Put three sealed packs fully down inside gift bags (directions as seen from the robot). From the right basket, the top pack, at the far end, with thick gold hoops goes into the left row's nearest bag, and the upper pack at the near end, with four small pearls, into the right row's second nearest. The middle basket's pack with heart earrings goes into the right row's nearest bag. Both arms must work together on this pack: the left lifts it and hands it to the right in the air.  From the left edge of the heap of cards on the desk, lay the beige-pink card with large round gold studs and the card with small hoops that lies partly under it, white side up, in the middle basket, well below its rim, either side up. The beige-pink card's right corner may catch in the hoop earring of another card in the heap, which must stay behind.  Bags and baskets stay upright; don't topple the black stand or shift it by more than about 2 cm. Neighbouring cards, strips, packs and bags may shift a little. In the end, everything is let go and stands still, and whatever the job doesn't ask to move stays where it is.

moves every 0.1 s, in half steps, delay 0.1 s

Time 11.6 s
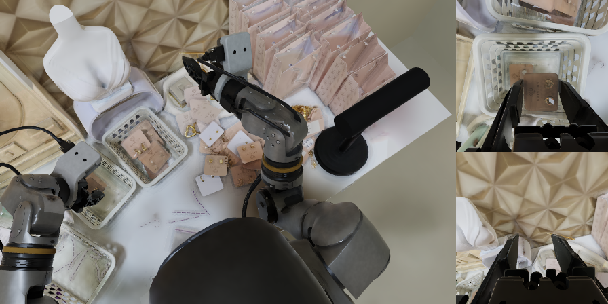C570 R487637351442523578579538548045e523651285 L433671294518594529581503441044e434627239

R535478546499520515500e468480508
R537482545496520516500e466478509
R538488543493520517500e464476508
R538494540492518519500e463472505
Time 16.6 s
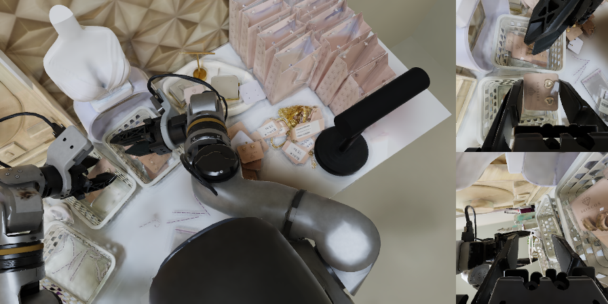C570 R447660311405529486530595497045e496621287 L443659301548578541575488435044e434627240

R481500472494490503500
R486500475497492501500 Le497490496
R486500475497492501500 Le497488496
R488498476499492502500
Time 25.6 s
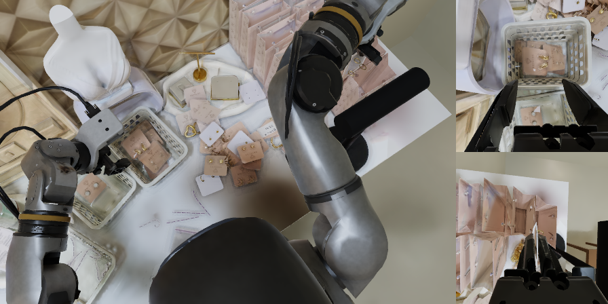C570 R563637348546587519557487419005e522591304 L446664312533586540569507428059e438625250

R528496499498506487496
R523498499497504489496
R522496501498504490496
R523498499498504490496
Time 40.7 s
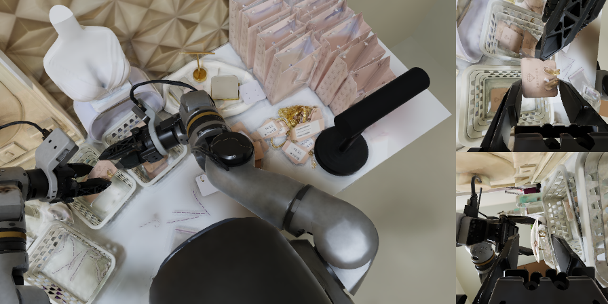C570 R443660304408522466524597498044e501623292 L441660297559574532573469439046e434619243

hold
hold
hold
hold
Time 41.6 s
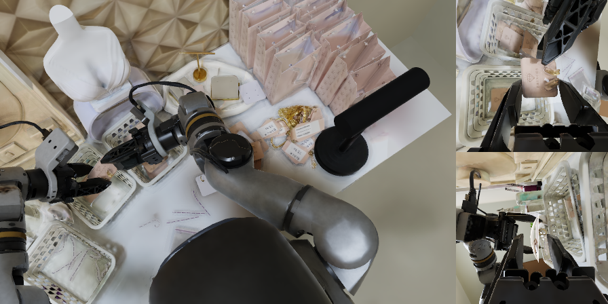C570 R443660303409521465523597501029e501624292 L441660297559574532573469439046e434619243

R504504502500500500485
R502504501500502500487
R502504501500500500490
R501502503501500498493
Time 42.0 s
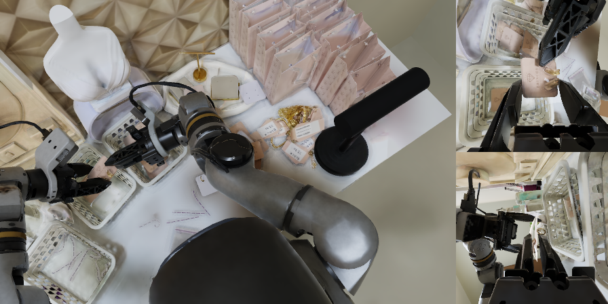C570 R444660303409521464523597501007e501624292 L441660297559574532573469439046e434619243

hold
hold
hold
L498500499498500499522
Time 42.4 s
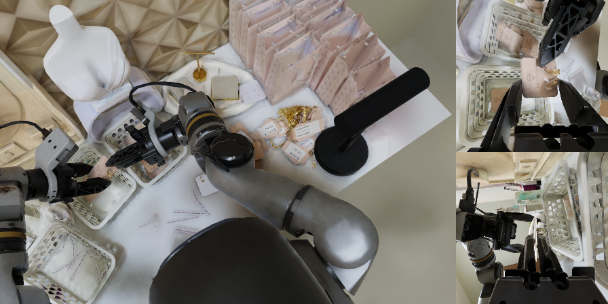C570 R444660303409522464523597501005e501624292 L441660297559574533573469439046e434619243

L500500500498500499522
L500500500500502500514
R499498497
hold
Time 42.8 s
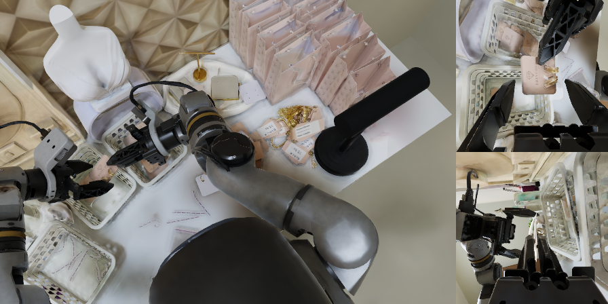C570 R444661303409523465524597501005e501624292 L440660297560573533573468439066e434619243

hold
hold
R513500527496514500496 L496496498
R525500556493530501496 L493492496
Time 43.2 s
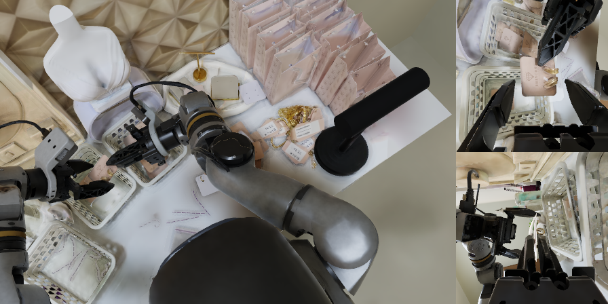C570 R444660303409522465523597500005e501624292 L441660297560573532572468438066e434619243

R523500551493526501496 L493494496
R526498554501524494496 L489490494
R528494558507522488496 L488486493
R540496569514522473496 L496496503504506514500
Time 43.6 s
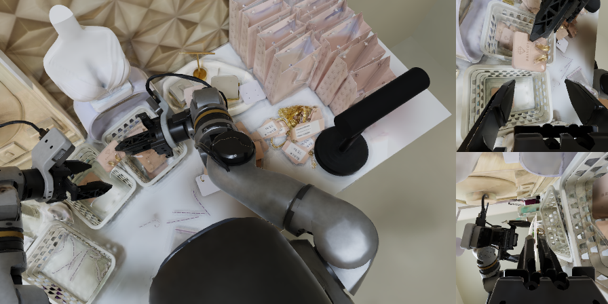C570 R447660312405522478524597495005e501623293 L440658297560573532572468438066e434618243

R547500570520518463496 L507510513507516526500
R550504560520516458496 L515518519509524534500
R549506553520514458496 L518518521508530536500
R552508548518514457496 L517514518507532533500
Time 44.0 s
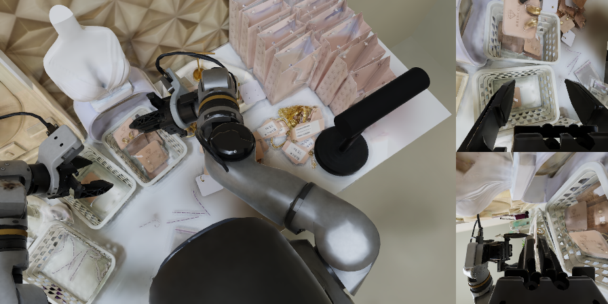C570 R454659322409541491541591501005e501618294 L440660299552580529569480431066e434617244

R553506546518514457496 L517512516507532533500
R558500549519516456496 L515508515507532533500
R560494550519518456496 L516506513506534532500
R561488551521518457496 L516502513504534531500
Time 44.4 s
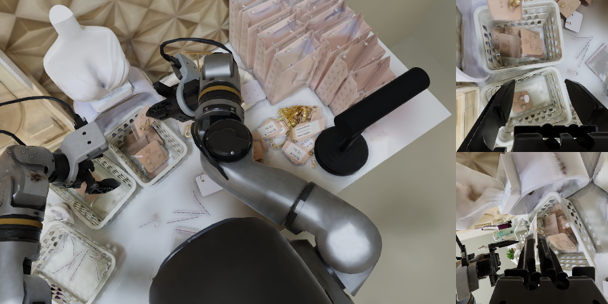C570 R463660329421561503561579506005e500614293 L444661301541588523557495418066e435616247

R561486552520520458496 L516502513504534531500
R567482553520522458496 L517500516503534533500
R569476553517526459496 L516500517505534534500e515478524
R572472552515528463496 L515498519506534532500
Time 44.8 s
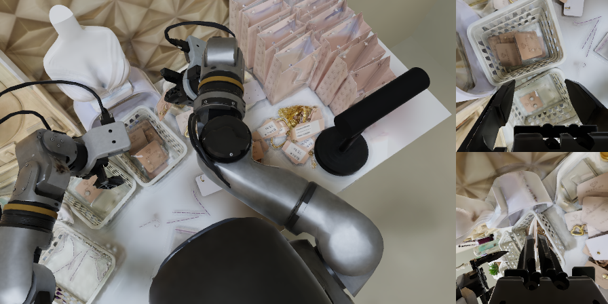C570 R472657337439577517579561506005e499608293 L447661304528594518539505408066e437614251

R575470551514530465496 L515500519504534531500
R578468548512532464496 L517502523502534530500
R577464547514532465496 L515498526504534531500
R576460545513532466496 L513496527505534530500
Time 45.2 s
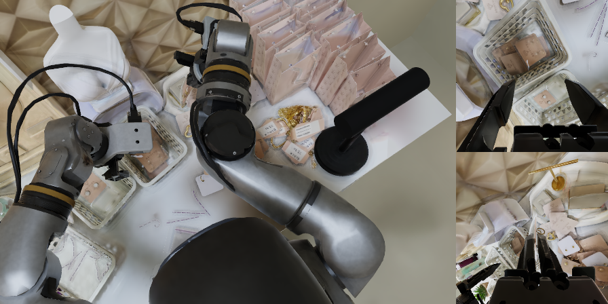C570 R484652344460586531590543495005e499603293 L450661308514598515516513402066e441611256

R573460541512532468496 L508496527505534530500
R574456539511536472496 L508498527504536527500
R573452537510538473496 L508498527502536526500
R552464525507528483496 L503498520502524517500
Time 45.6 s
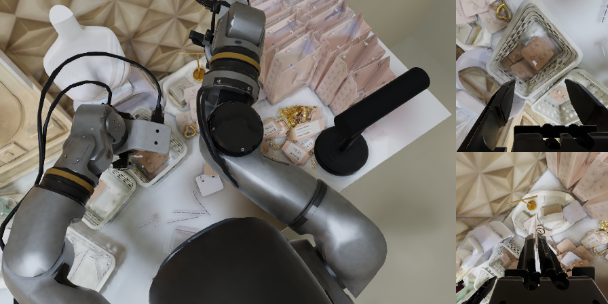C570 R496646350483589541594527480005e501598293 L453660313502599515492515402066e445610260

R556466523505528482496 L502498517501524516500
R563464522504532480496 L502498517501530516500
R578458528508540477496 L509500518498538517500
R579460526506540476496 L506502514496540516500
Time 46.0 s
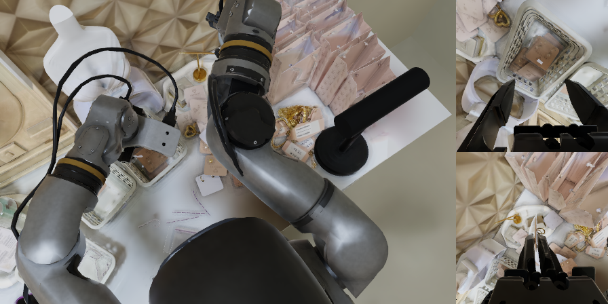C570 R506640354501590544591517462005e503593294 L455660316495599516472514405066e449610264

R583468523503540477496 L506506506492540516500
R584474522504542480496 L507510499488542514500
R577484518503540481496 L507522490485538512500
R569494514502536483496 L507526488486532509500
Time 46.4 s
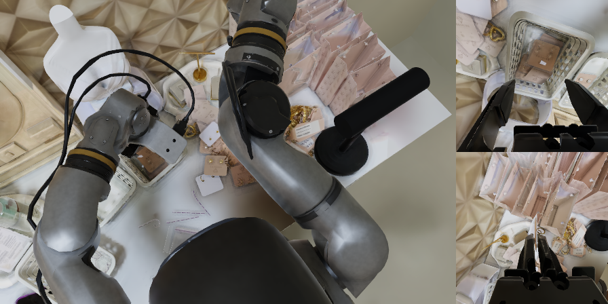C570 R519636357522588542581508442005e507592296 L458662317491599512448506415066e453610267

R559498513500528487496 L504528484487524507500
R547500509499522488496 L499520488491514504500
R539500507501518489496 L498512495495504502500
R530500507500516491496 L494506499
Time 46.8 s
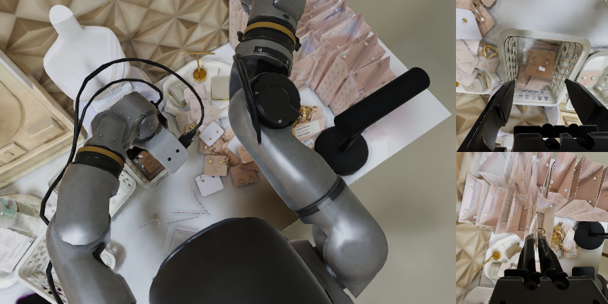C570 R528636358534587537571502429005e510593299 L460665316489599508437499423066e455612268

R527500505500512491496 L496504498
R524500506501510494496 L496504498
R522500505501510494496 L496504498
R522500505501510494496 L496504498
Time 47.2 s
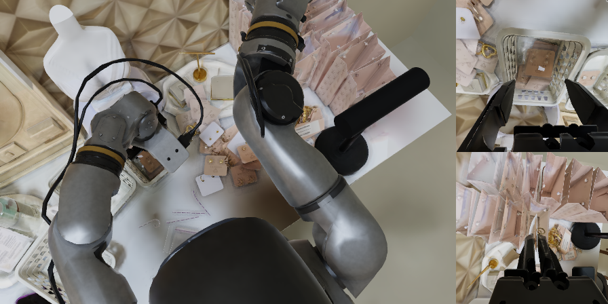C570 R532637358539586534566500425005e511594300 L459666316489599507437499422066e456612268

R522498505499510493496
R517496502501506494496 Le504490502
R512494504500504496496 Le504490502
R508496502
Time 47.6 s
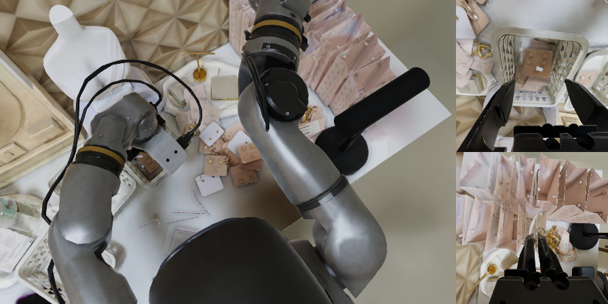C570 R534638359541585531562498422005e512595302 L458666315488599506437497422066e456612268

R508494502 L504498502
R506496501 L504496502
R506494501 L504496502
R506494501 L502496501
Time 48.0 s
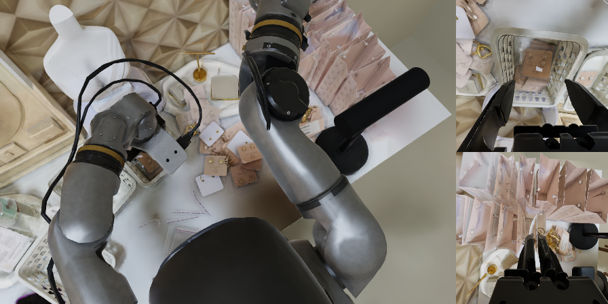C570 R534638359542586531562498421005e513595302 L459666315488599506438497422066e456612269

R506496501
R504498500
hold
hold
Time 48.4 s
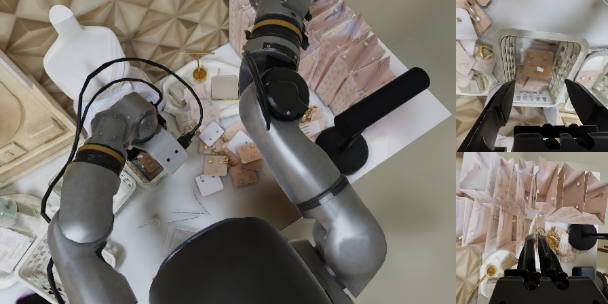C570 R535637359543585531562498421005e513595302 L459666315489599506437498422066e456611269

hold
R504506502 L497504501501502503500
R507510504499500502496 L497508501501504503500
R509512505498500504496 L497510501501506503500
R508512506497498505496 L498512499500506504500
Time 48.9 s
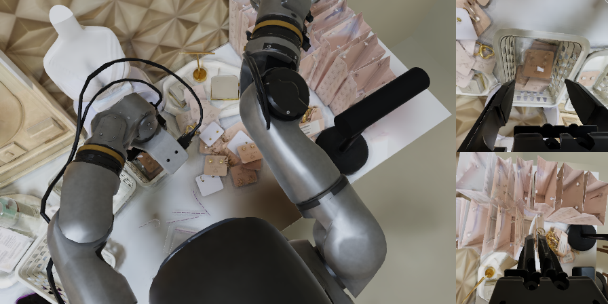C570 R536639359543585530561497421005e513596302 L459666315488599507437498423066e456611269

R505514507497498505496 L496514498500506504500
R502514508496498507496 L497516496500506504500
R501514507498498508496 L498518495498506504500
R501514507498498508496 L497516496498506504500
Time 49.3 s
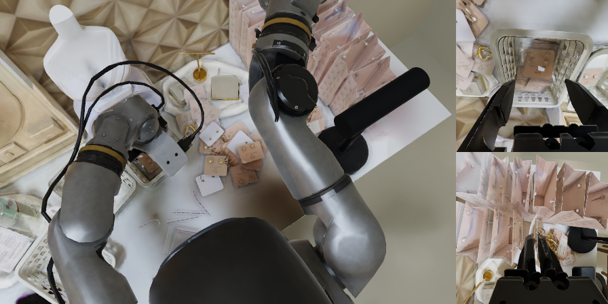C570 R538641360542586529561497421005e516597304 L459668316487599508434498425066e456612269

R499516506496498507496 L495516497500506504500
R497510505499498506496 L496512498
R494510503 L497516496501504503500
R495514502 L496518498500506504500
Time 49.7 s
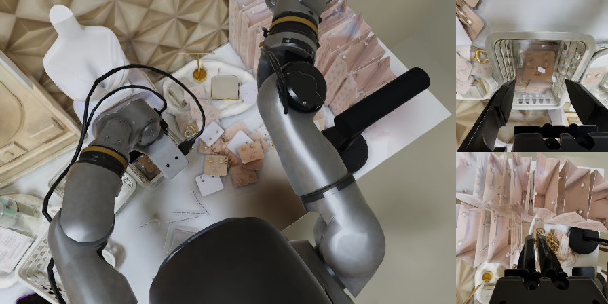C570 R539643361540587527561497421005e519598306 L459669316486599509431497427066e456612269

R496518503 L496522498500508504500
R497518501 L496522500499508506500
R497518501 L496522498499508506500
R497514501 L498518499500506504500
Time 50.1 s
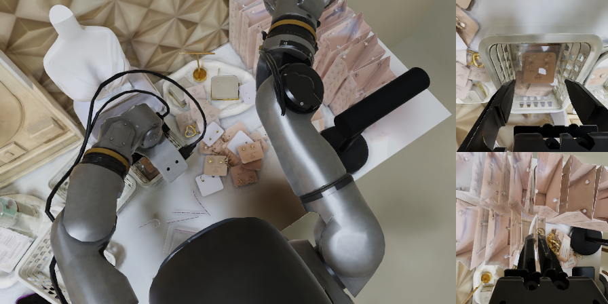C570 R539645361539588528562497421005e518599306 L459672316484598510429496430066e456613269

R497516501 L496518500
R497516501 L498518499
R497518501 L496518500
R496518500 L494518499
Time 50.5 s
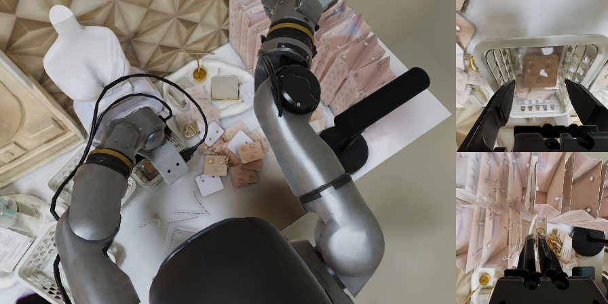C570 R539648361539588528562497421005e518600306 L459674316483598511427496431066e457615269

R496516500 L496516498
R496516500 L494516499
R497516501 L496516500
R496518500 L496518500
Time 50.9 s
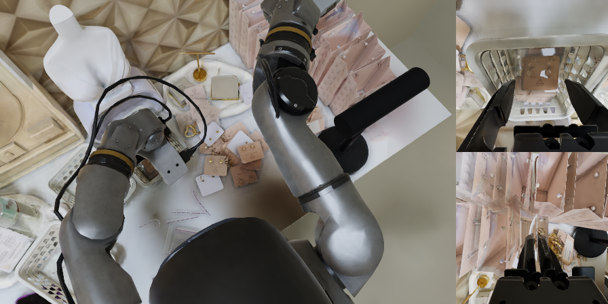C570 R539650361539588528562497421005e517602306 L458676316483598511428496431066e458616269

R496516500 L494514499
R496516500 L494516499
R497516501 L494518499
R496514500 L495516497
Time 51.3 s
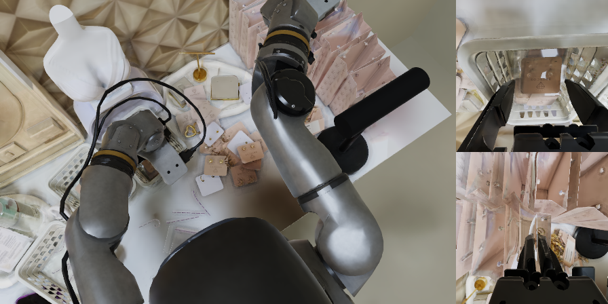C570 R540653361540588528562497421005e517603306 L458678317484598511428496431066e459618270

R496510500 L496516500
R496506500 L496518503
R497504501 L496514503
R497502501 L494508499
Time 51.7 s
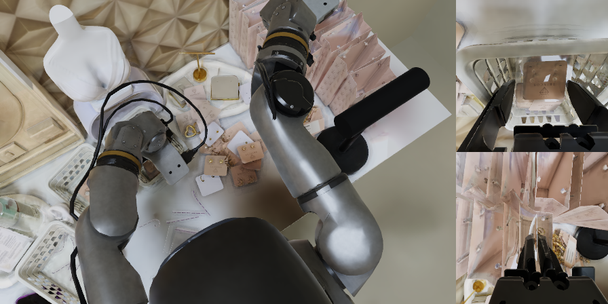C570 R540654361540587528562497421005e517604306 L459680317484598511427496432066e461620271

R496502500 L493504496
R496502500 L496506495
L496506495
L496506495
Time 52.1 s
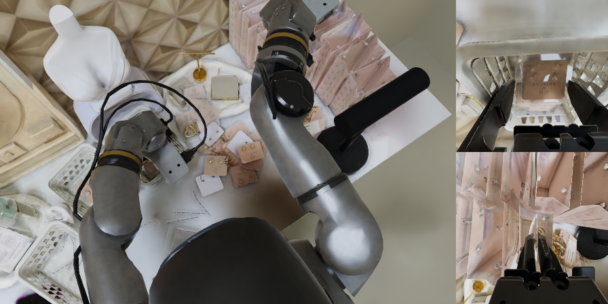C570 R539654361539588528562497421005e517604306 L458680318484598511427496431066e462620271

L497506496
L496504498
hold
hold
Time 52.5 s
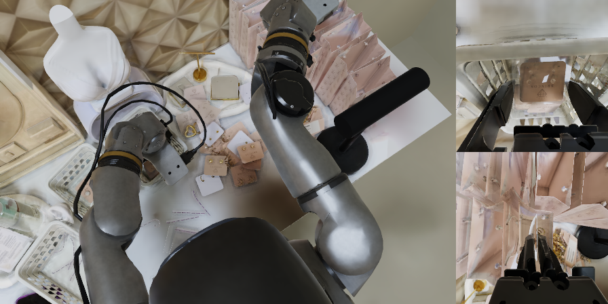C570 R539654361539588528562498421005e517604306 L458681317483598511427495431066e462621271

hold
hold
R499498502500500500514 L500500500500502500495
R499498502500500500507 L500500500500502500495
L500500500500500500494
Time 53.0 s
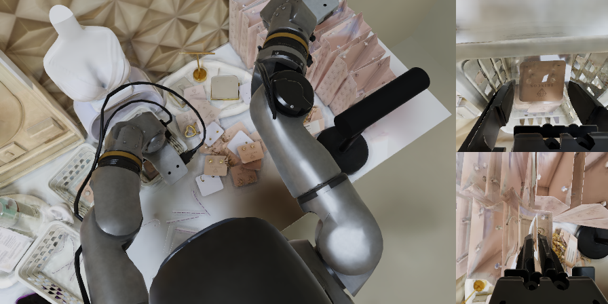C570 R539654361539588528562498421010e517604306 L457681317483598511427495432064e462621271

L500500500500500500494
L500500500500500500494
L500500500500500500494
L500500500500500500494
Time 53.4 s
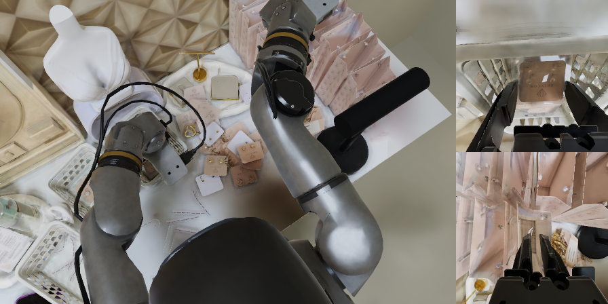C570 R539654361539588528562498421012e517604306 L458681317483598511427495432056e462621271

L500500500500500500494
L500500500500500500494
L500500500500500500495
L500500500500500500507
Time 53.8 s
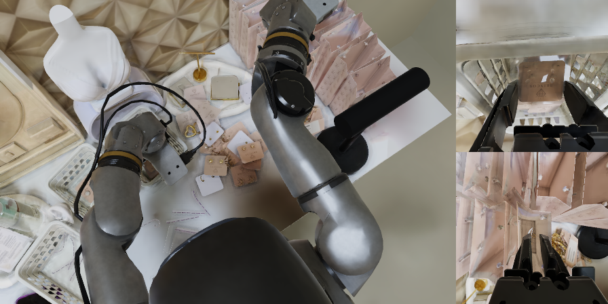C570 R539654361539588528562498421012e517604306 L458681317483598511427495432054e462621271

R501484498 L502488501
R500468500 L501478503
R496444495 L502460505
R495430493 L502448508
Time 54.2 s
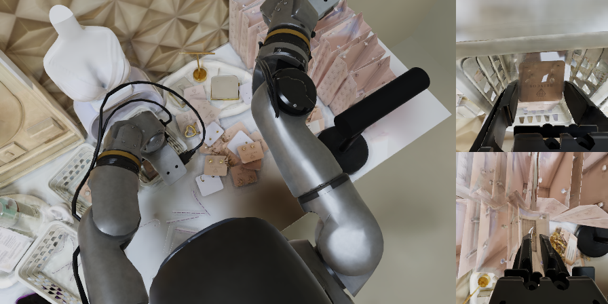C570 R538651361538588528561499421012e517602306 L457679317482598511427494432054e462620271

R495450493 L503452506
R503478495 L507466504
R504496497 L508476502
R503498499 L505476503
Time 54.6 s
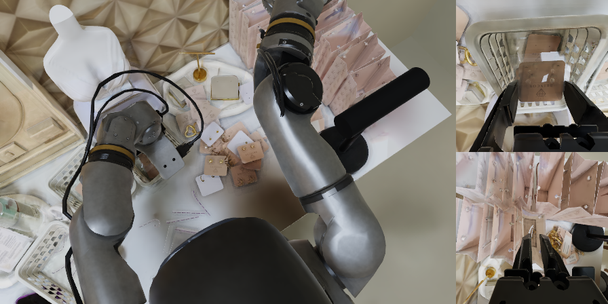C570 R537643360537588528561499421012e517597305 L457673318481598511427494432054e461616271

L504476505
L506478506
L504478505
L504484505
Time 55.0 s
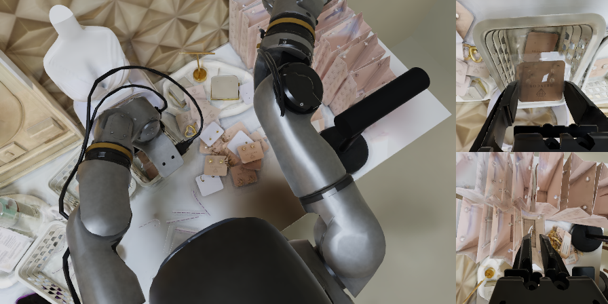C570 R538643360538588528562499421012e517597305 L457670318482598510427493432054e460614271

L504488505
L505492503
L504492505
L504492505
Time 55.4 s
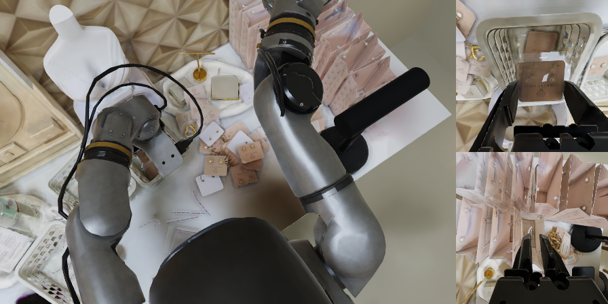C570 R538643360538588528562498421012e517597305 L457669318482598510427494432054e461614271

L504494505
L503496504
hold
hold
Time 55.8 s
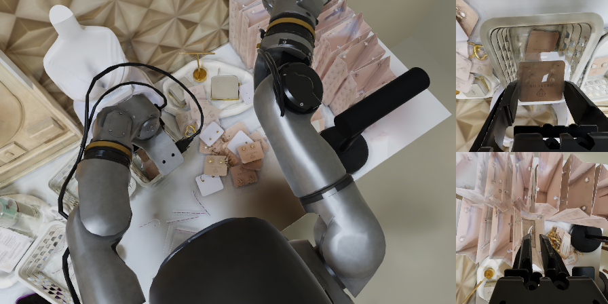C570 R538643360538588528562498421012e517597305 L457668319482598511427494432054e461614271

hold
hold
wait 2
R478484495504490500533 L487478482498488495500
R456470490507480499533 L473458465496474491500
